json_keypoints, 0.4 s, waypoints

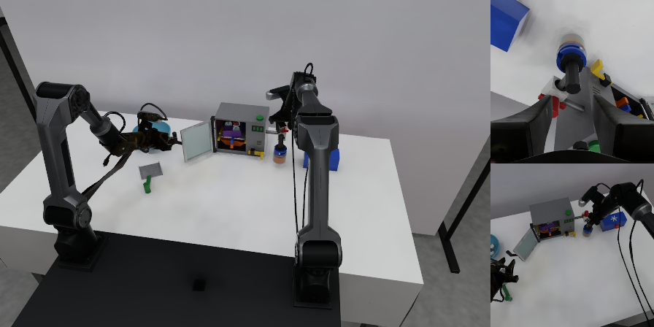R 522 -181 184, 29 20 -94, -59 81 0, 39. L 431 204 155, 79 -40 -46, 45 90 0, 35. Camera -498 -229 888, 75 13 -65, 18 -98 0
{"right": {"points": [487.8, -205.2, 296.5, 539.4, -204.6, 184.3, 505.0, -157.0, 184.1]}, "left": {"points": [335.4, 251.5, 210.2, 443.0, 228.6, 155.1, 418.6, 179.4, 155.0]}}

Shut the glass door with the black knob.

{"right": {"points": [487.7, -205.2, 296.4, 539.5, -204.8, 184.2, 504.7, -156.8, 184.0]}, "left": {"points": [349.2, 263.0, 204.8, 456.8, 242.8, 148.8, 433.9, 193.5, 148.9]}}
